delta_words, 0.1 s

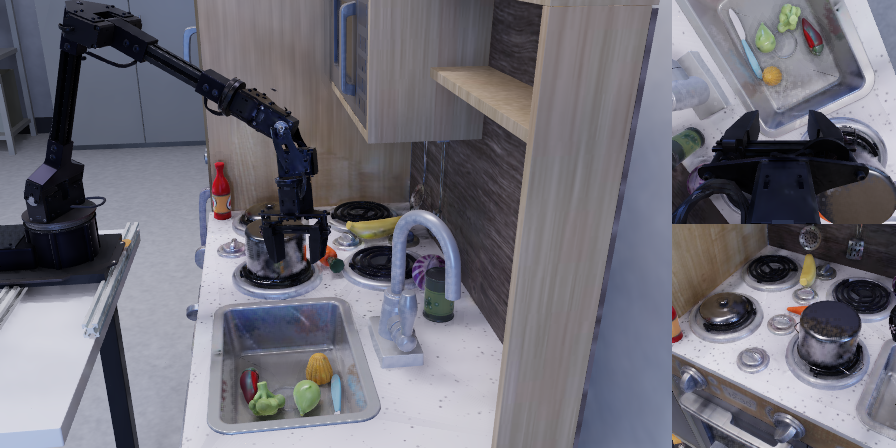R -53 358 756, 8 98 -18, -92 14 37, 50. Camera 457, 0 39 92, 100 0 0

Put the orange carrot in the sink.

R right 6 up 14 away 32 tipnear 1 ccw 5 tipright 1 close 1
